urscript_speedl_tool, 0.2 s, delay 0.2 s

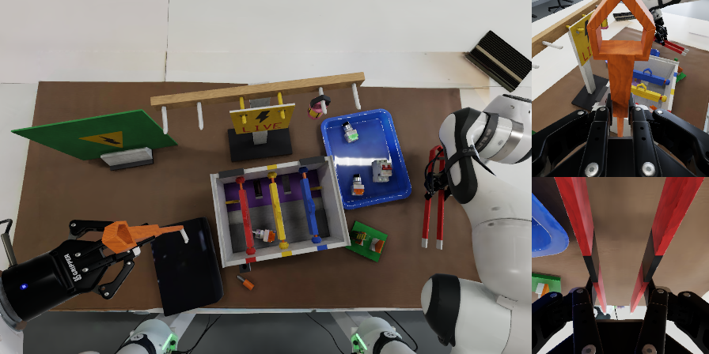R 580 794 51, -9 77 -63, 99 4 -10, 50. L -201 432 -37, 74 52 43, 52 -1 -86, 20. Camera 866, 2 99 15, 100 -2 0

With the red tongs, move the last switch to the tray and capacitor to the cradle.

speedl(in_tool([-0.084, -0.187, -0.114, 0.01, 0.41, -0.58]), a=5) # right
rq_move(111) # right
speedl(in_tool([0.000, 0.000, 0.000, 0.00, 0.00, 0.00]), a=5) # left
rq_move(254) # left
